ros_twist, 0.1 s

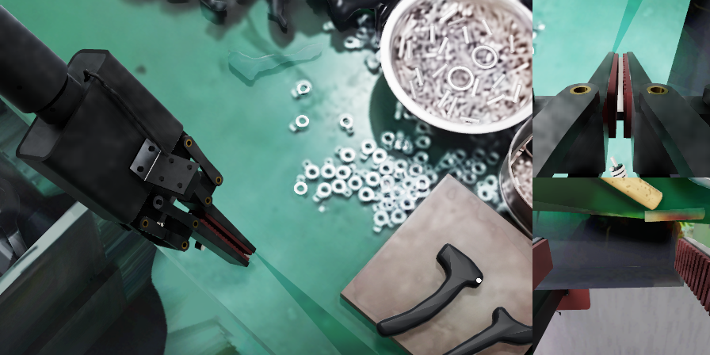R 443 -436 139, 1 -1 -100, 0 -100 1, 86. L 509 11 26, 17 -57 -80, -96 -28 0, 3. Camera 342 -182 849, 27 24 -93, 66 -75 -1

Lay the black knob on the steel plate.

right_twist: {linear: {x: 0.000, y: 0.000, z: 0.000}, angular: {x: 0.00, y: 0.00, z: 0.00}}
right_gripper: {position: 0.086}
left_twist: {linear: {x: -0.006, y: 0.000, z: 0.069}, angular: {x: 0.00, y: 0.00, z: 0.00}}
left_gripper: {position: 0.000}
